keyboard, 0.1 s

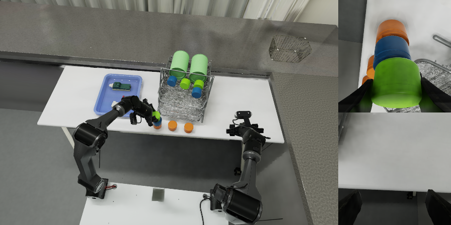R 367 808 414, 16 77 62, 98 -17 -5, 73. L -59 894 522, 48 86 17, -25 -5 97, 51. Camera 1011, 2 85 52, 100 -2 0

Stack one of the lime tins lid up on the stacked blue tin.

L> x11
